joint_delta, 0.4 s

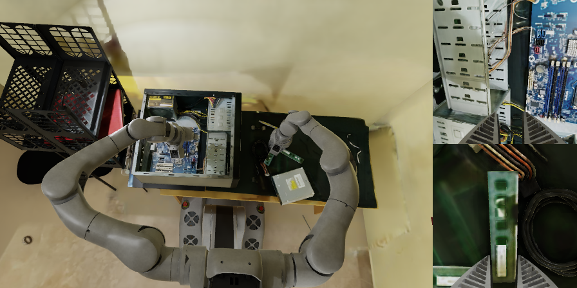R joints 20 -29 -136 -58 -2 33 43, 548 -252 16, 1 0 -100, 46 89 1, 28. L joints -38 72 119 -117 30 -33 -44, 504 165 222, 29 -29 -91, 1 95 -30, 27. Camera 51 58 1377, 35 0 -94, 4 -100 2

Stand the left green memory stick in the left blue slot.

R500500500500500500500494 L487487472446410564522503
